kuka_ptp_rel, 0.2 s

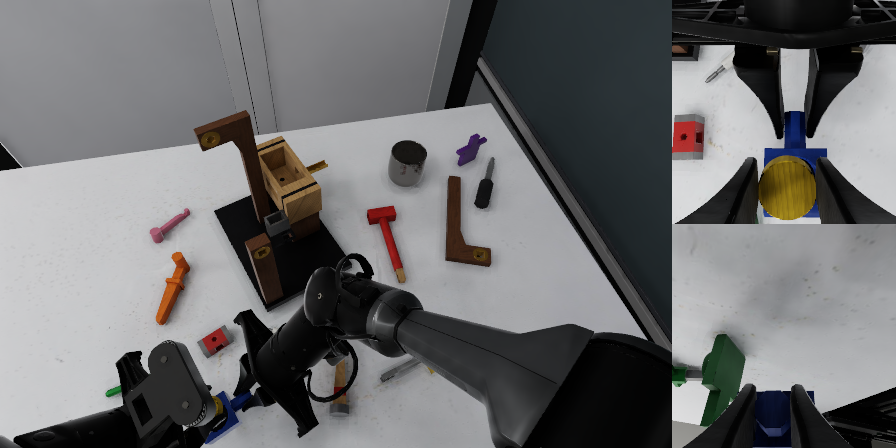R joints 38 109 -63 56 48 63, 227 38 77, -18 59 -79, -90 -42 -11, 16. L joints -41 73 -37 -19 26 32, 207 79 132, 33 -45 -83, -90 -42 -13, 30. Camera 81 -54 646, 57 -9 -81, -16 -99 0

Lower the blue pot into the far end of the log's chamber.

R: GRIP(0.0)
L: PTP_REL {A1 0.26, A2 -0.02, A3 0.09, A4 -0.41, A5 0.09, A6 0.45}
L: GRIP(0.0)
